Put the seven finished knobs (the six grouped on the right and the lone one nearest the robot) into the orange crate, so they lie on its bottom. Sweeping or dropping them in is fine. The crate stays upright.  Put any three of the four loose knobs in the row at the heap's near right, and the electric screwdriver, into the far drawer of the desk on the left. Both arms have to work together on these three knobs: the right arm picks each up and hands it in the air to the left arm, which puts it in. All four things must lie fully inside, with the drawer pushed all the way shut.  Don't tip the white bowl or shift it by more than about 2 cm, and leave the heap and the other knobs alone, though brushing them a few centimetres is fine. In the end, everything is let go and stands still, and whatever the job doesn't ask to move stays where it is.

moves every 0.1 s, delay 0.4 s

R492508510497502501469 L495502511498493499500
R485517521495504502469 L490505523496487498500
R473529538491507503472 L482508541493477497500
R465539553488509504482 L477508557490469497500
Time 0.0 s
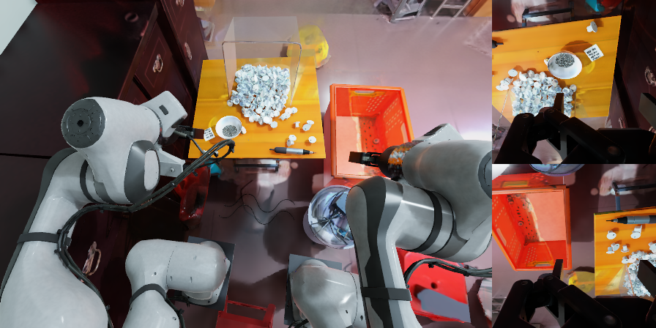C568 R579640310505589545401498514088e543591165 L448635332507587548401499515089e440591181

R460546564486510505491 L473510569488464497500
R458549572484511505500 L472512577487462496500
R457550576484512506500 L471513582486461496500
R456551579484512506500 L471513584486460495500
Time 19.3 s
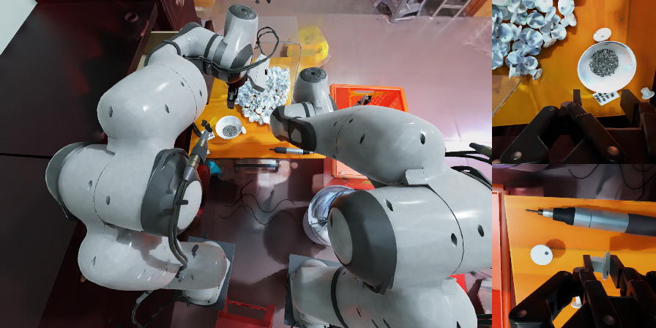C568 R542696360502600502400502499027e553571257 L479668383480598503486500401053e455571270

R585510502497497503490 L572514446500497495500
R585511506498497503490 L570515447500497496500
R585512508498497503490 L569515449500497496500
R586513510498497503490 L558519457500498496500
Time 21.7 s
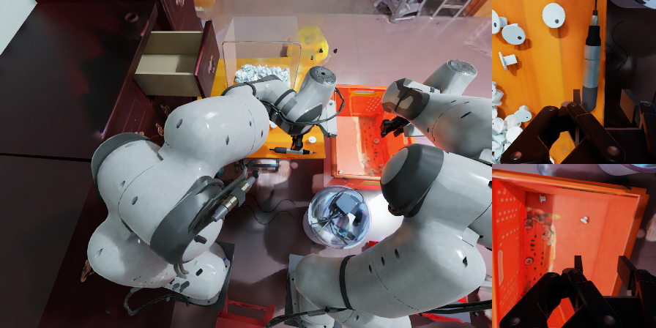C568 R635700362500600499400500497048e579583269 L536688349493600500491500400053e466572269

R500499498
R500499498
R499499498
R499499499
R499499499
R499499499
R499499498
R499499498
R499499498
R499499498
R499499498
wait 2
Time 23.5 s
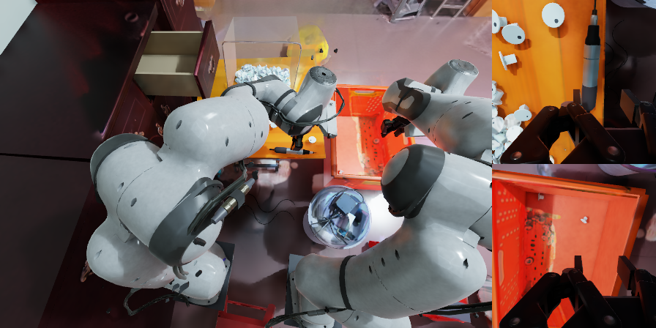C568 R635699361500600500400500497048e579583269 L536687349493600501491500400053e466572268

L500515501
L501526501500501500500
L502535501
L502540502500502500500
L502542502
L503539502
L503535502
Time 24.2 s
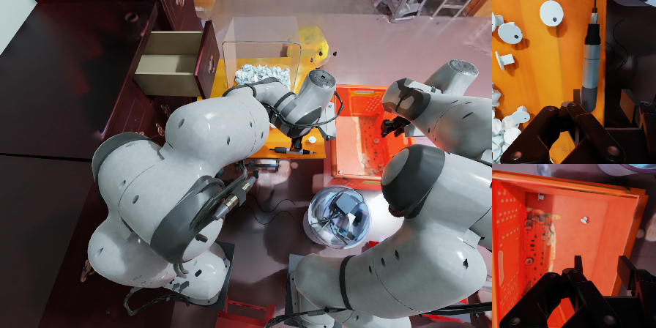C568 R635700361500600500400500497048e579583269 L535690348493600501491500400053e466572269

L503528501
L503523501
L503515501
L503509501
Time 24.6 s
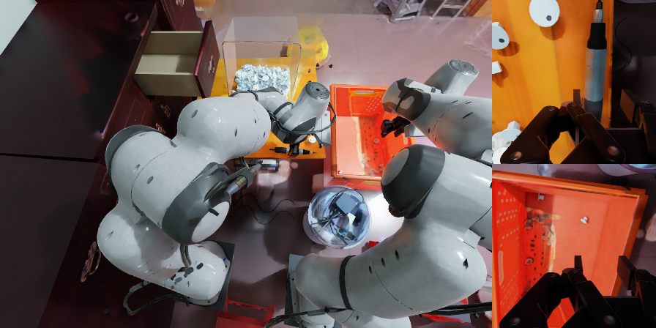C568 R635700361500600500400500497048e579583269 L535702349492600501489500401053e468575275

L503505501
L502503502
L502503501500500500460
L501502501500500500460
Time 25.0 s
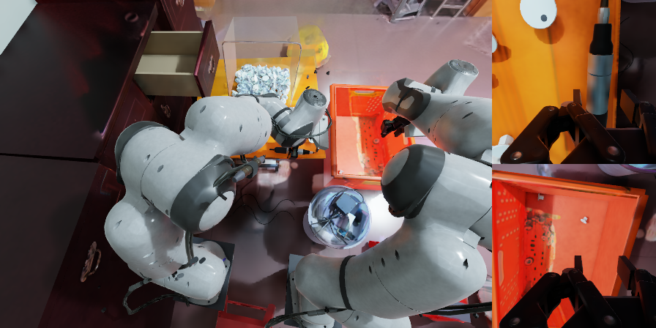C568 R635700361500600500400500497048e579583269 L535708348493600500489499401053e469577278

L501502501500500500460
L501501501500500500460
L501500501500500500469
L500500500499500500474
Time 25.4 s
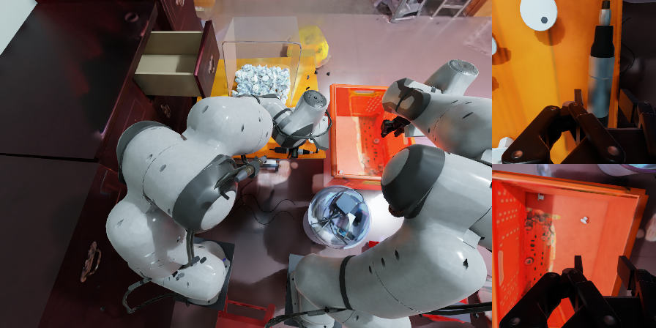C568 R635700361500600500400500497048e579583269 L535708349493600501489500401045e469577278

L500500500499500500474
L500500500499500500474
hold
hold
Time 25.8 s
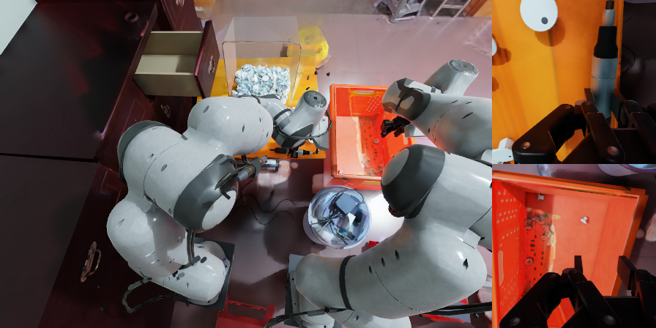C568 R635700361500600500400500497048e579583269 L535709349493600501489500401027e470577278

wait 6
R486497501500500500509 L500492499
R471494501500500500509 L500484499
R448490501500500500507 L498466500500501500490
R430486498 L497449501
R418482496 L486431505501504500490
R413480493 L475418508502506501490
R412479491500502498500 L458413515503510502490
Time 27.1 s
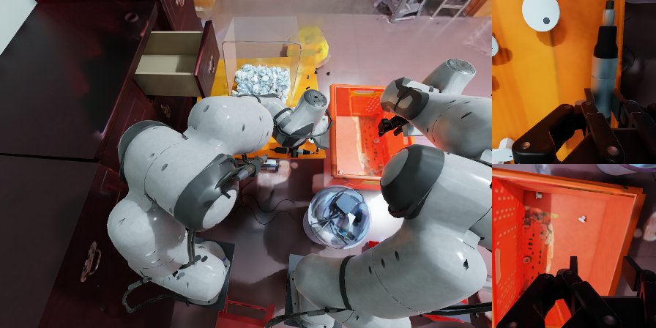C568 R632699362499600500400499496057e578582268 L536708349492600500489499401027e469577278

R414480490500503498500 L445414519503513502490
R416481489500503497500 L437417522503515503490
R417482489500502497500 L434420523503516503490
R421484489500502497500 L435422523502516503490
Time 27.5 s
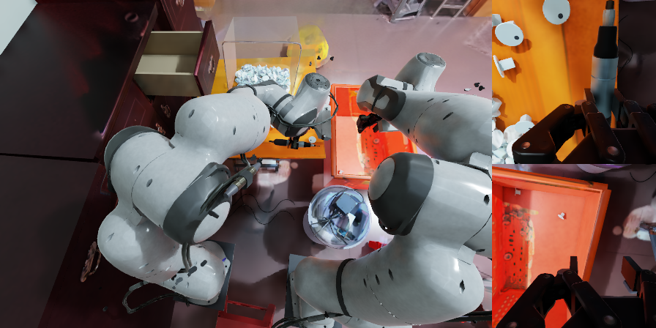C568 R608694364498600499400498495057e570577264 L533693353492600500486499401027e467574272

R425486490500502497500 L438423522502516502490
R439494490499502498500 L439424523502517502490
R452502490499502498500 L440424523502517502490
R472510491499502498500 L440425524502517502490
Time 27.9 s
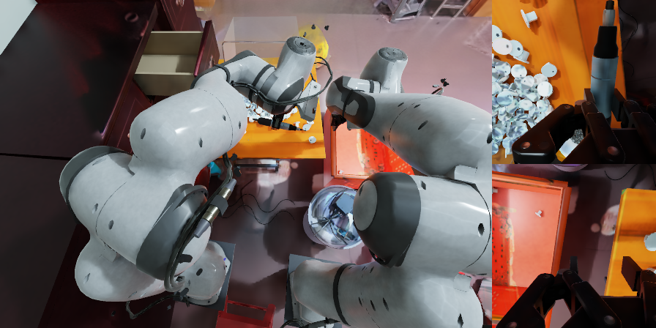C568 R585689364498600500400498496057e562573258 L518673361489599504474501403027e461569263

R487516493499503498500 L441425525502517502490
R497514495500502498500 L439434529502517502490
R501510498501502497500 L437442534502517503490
R501508500501502497500 L434458542502517503490
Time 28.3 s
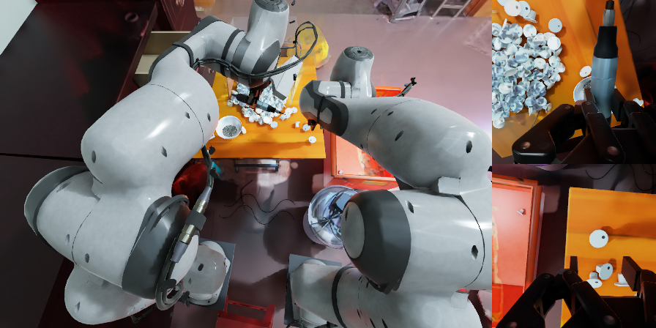C568 R561686363498600500400498495057e556570254 L496650371487599508457502410027e457567256

R501506501501502498500 L431470550502517504490
R500505502 L429482557502517504490
R500505502 L427488562502517505490
R500505501 L427490566503517505490
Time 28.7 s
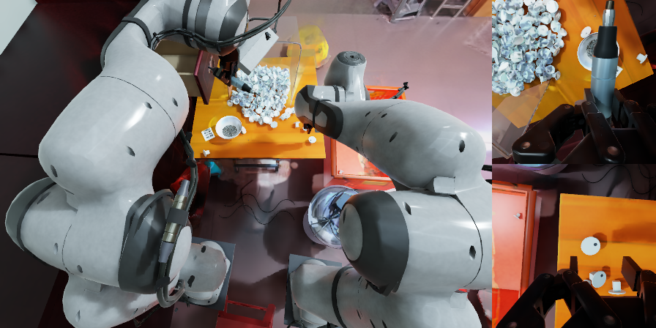C568 R559689361498600499400498496057e556570254 L477632380487598512443503418027e454566256

R500504501 L428489570504517505490
R501503501 L428487571504517505490
L428486572504517504490
L435492567504516503490
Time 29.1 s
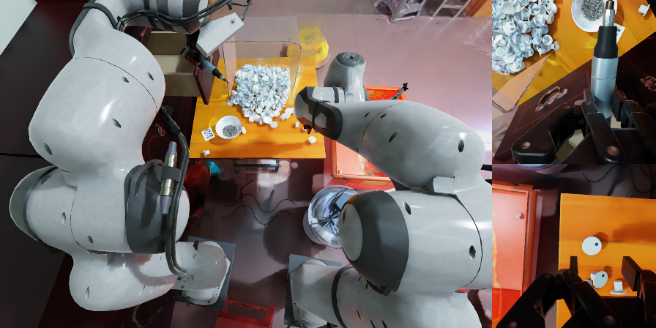C568 R559689361499600500400499497057e556570254 L458628392487598515433502426027e451568262

L443498562503514501490
L462512548501511499490
L476523536499508498490
L491534523497505496490
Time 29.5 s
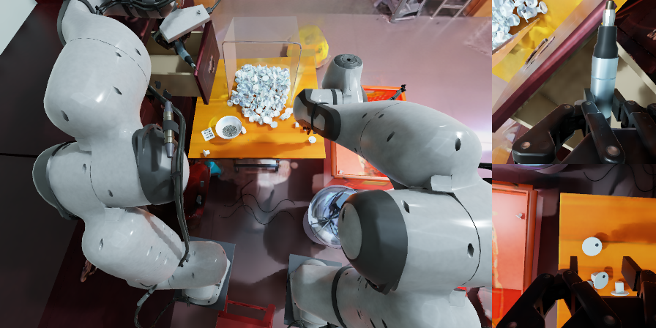C568 R559690361500600500400500498057e556571255 L432627411485597519421499439027e447575279

L499540515496504496490
L501542510496502495490
L501543509496502495490
L500539509497501495490
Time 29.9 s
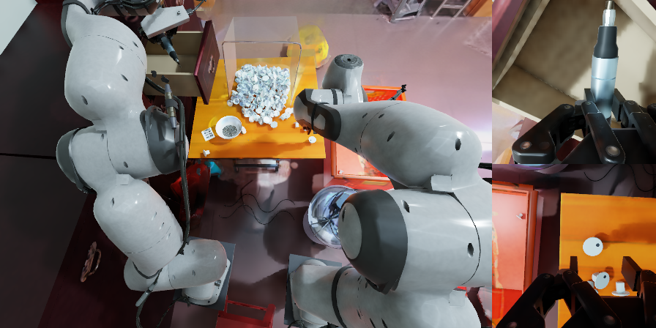C568 R559690361500600500400500498057e556571255 L419634424486597519415498447027e442583292

L499536509498501495490
L499529510498501495490
L499523510499501495490
L499515510499501495490
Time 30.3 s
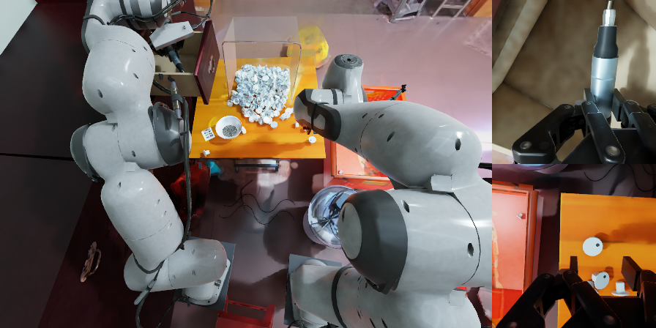C568 R559690361500600500400500498057e556571255 L419651425489599511414497448027e441589298

L499510508499501495490
L500501507500501496490
L500496504500501497490
L500496503
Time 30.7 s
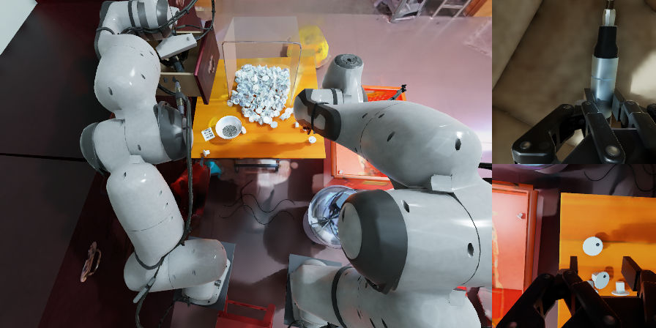C568 R559690361500600500400500498057e556571255 L419664426493600506414497448027e440594303

L501496502
L501496501501501497516
L501496501501501497516
L501497501501501498516
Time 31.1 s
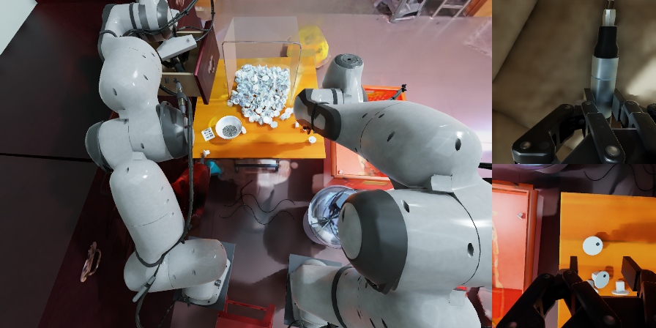C568 R559690361500600500400500498057e556571255 L419666428494600505414497448027e440597305

L501497500500501499509
L501498500
hold
hold
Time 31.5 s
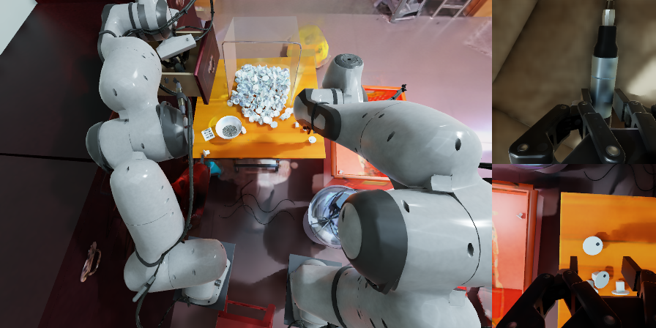C568 R559690361500600500400500498057e556571255 L419666428495600505414499449038e439598305

hold
hold
hold
hold
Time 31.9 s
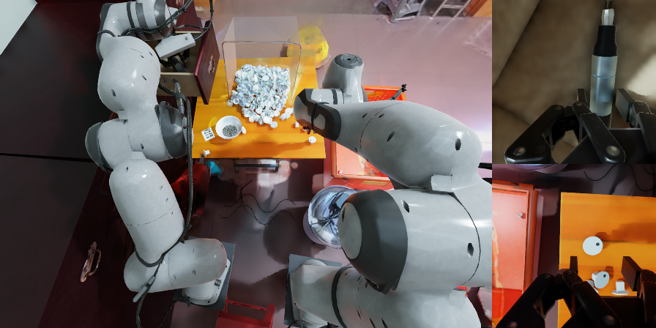C568 R559690361500600500400500498057e556571255 L419665428496600506414499450043e439598305

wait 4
R500506499 L499492499502500501500
R500513499 L499484499503500502500
R500523499 L499467497506500503500
R500531500 L499453496508500504500
R500537501 L499437494509500506500
R500539501 L499428491510500507500
R501535501 L498426489509499508500
R501530500 L498427487509499508500
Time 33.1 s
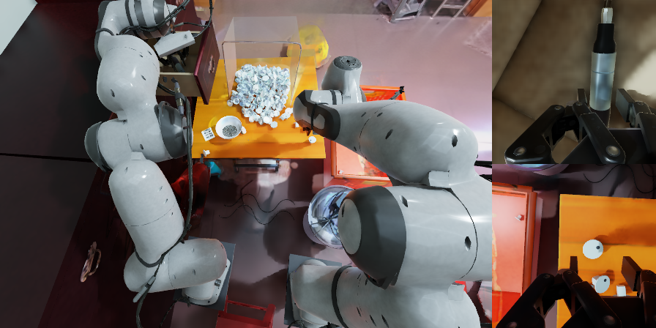C568 R559693361499600499400499498057e556571257 L419661429496600508414500450043e439596304

R500519500 L498438486507499507500
R500510500 L497447487505498507500
R500503500 L497468489502498506500
R500500500502501498500 L497484492501498505500
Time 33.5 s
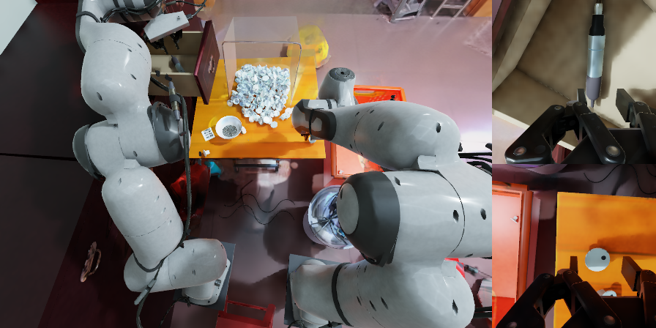C568 R559704361499600498400499497057e557574262 L419640429493598518413503450043e440590299

R500500500502501498460 L497495495500498504500
R500500500502501499460 L496500496500498504500
R500500499502502499460 L496500496500498504500
R500500498501502499460 L496500496500498504500
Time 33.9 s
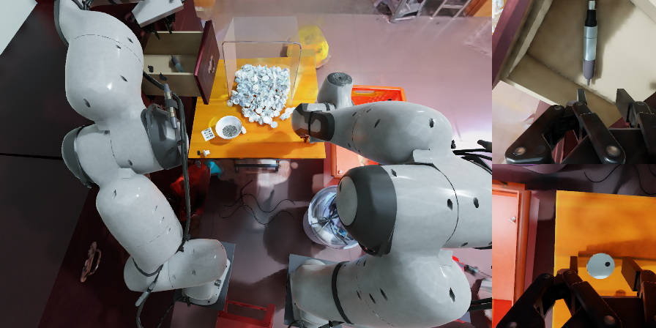C568 R559708361499600498400499496057e558575265 L419624427490597524413503451043e441585294

R500499497501502499464 L498500497500498503500
R500499497501501500469 L500500497
R500499496500500500469 L500500497
R500499496500500500469 L500499498
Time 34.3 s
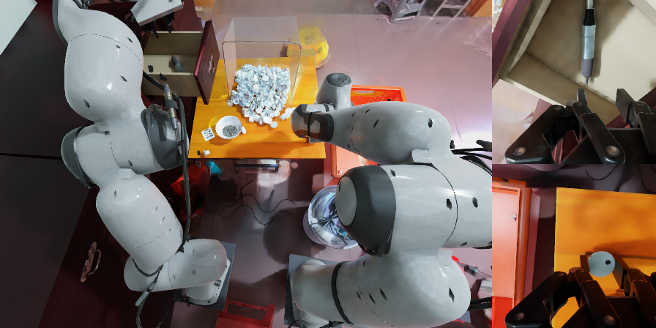C568 R559708362500600499400500497033e558575265 L419623426488596524413502451043e442585294

R500499497
R500499498
hold
L500501502
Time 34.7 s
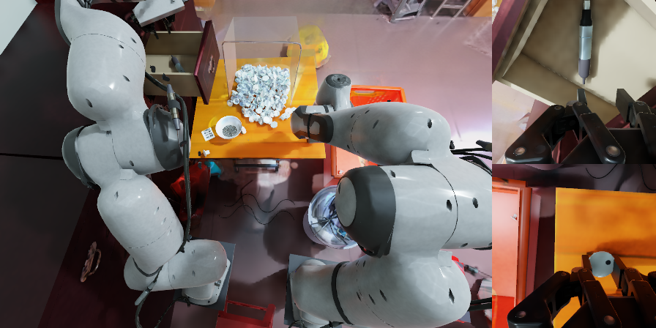C568 R559708362500600500400500497030e557575265 L419624426486596523414499450043e443585294

L500501502
hold
hold
hold
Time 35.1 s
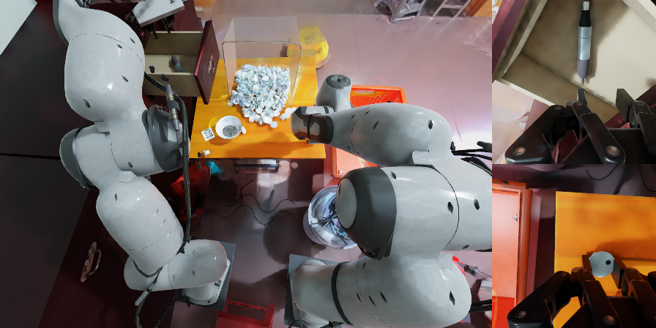C568 R559708361500600500400500497030e557575264 L419623425486596523414499449043e443584293

R500492501
R500485501
R502472502
R504462501
R515460506
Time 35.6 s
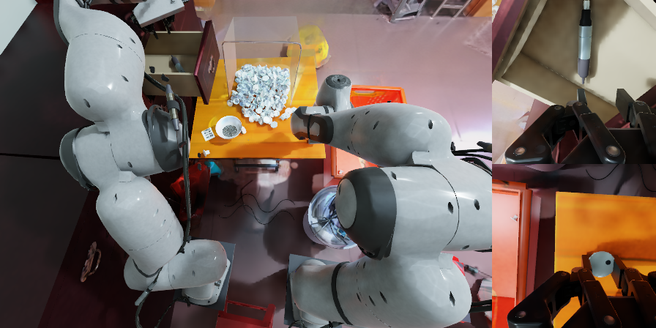C568 R559708361500600500400500497030e557575264 L419624425486596524414500449043e443584293

R525462511498501501490
R544477522497502502490
R558492530497501503490
R568505538496501503490
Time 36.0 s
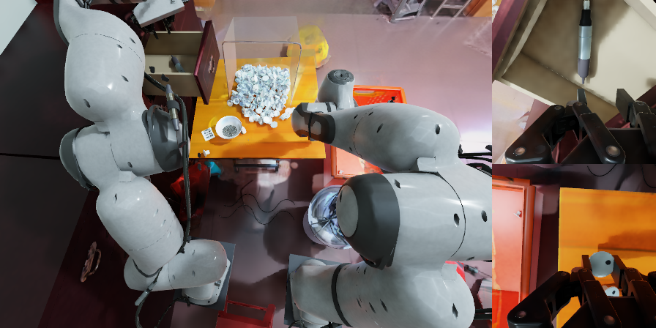C568 R560701362501600502400501498030e557573261 L419624425486596524414500449043e443584293

R572515545496501503490
R573520550496501504490
R573522552496501504490
R571522553497500504490
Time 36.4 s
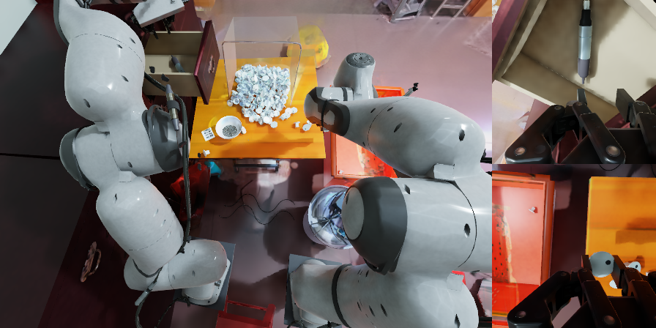C568 R573692367503600503400503502030e559573260 L419624425486596524414500449043e443584293

R570521552497500504490
R560519547497500504490
R552517543497500505490
R531514532498499505490
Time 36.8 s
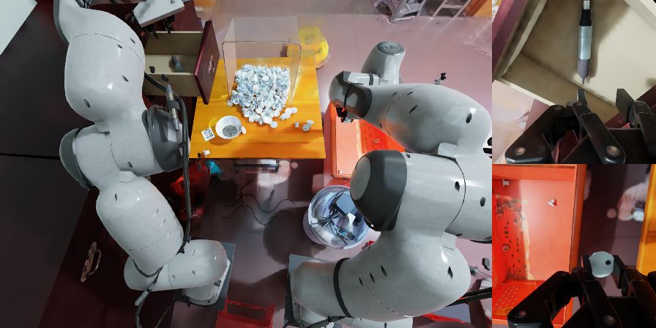C568 R596694379504600502400503506030e566581271 L419624425486596524414500449043e443584293

R516511523498498505490
R504507514498497504517
R499504509498497504517
R482500507499498504510
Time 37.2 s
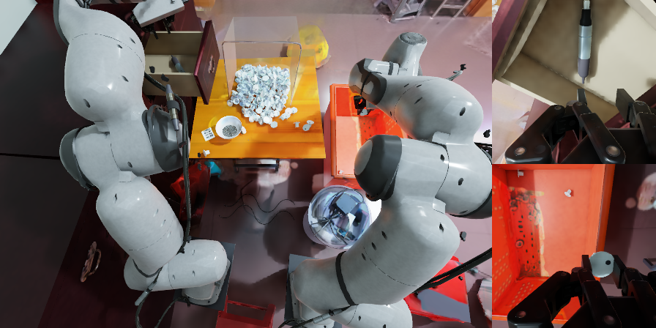C568 R615698390504600501400504509030e574592282 L419623426486596524414500449043e443584293

R466499506499498504500
R443496507499499503500
R427492506499501502500
R414488502499503502500
